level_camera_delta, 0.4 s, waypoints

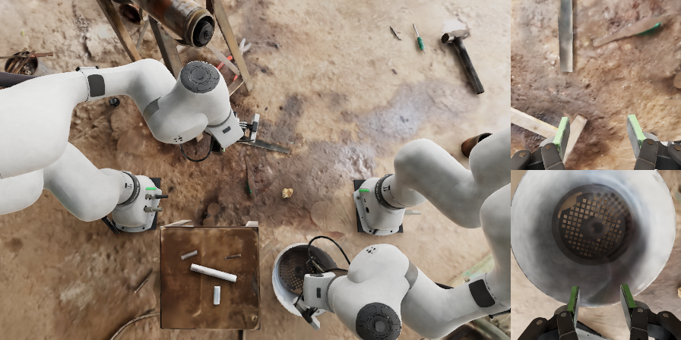R 195 756 -161, 0 100 2, -70 -2 71, 53. L -110 711 253, -2 100 1, -13 1 -99, 70. Camera 917, -1 98 20, 100 1 0

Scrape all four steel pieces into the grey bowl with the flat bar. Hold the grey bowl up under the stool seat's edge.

R520502451499498496499 L565554516499508502499
